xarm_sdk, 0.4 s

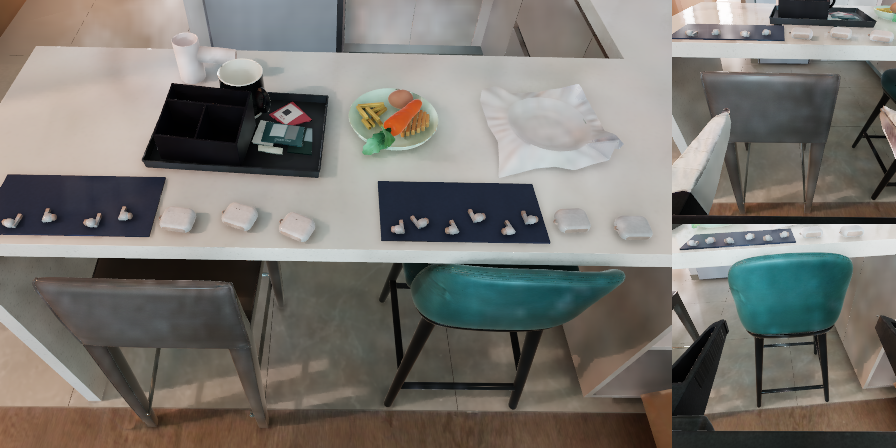R 119 -335 73, 100 -1 0, -1 -100 -2, 101. L 118 343 81, 100 4 2, 4 -100 5, 101. Camera 5 15 751, 61 2 -79, 6 -100 2
right.set_servo_cartesian([118.9, -334.9, 72.7, -94.3, -88.7, -86.1])
right.set_gripper_position(850)
left.set_servo_cartesian([117.6, 342.7, 81.3, 70.9, -86.8, 111.6])
left.set_gripper_position(850)

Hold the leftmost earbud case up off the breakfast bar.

right.set_servo_cartesian([128.8, -330.5, 88.2, -182.5, -83.3, 3.5])
right.set_gripper_position(721)
left.set_servo_cartesian([147.4, 343.1, 104.0, 147.4, -84.9, 35.0])
left.set_gripper_position(804)
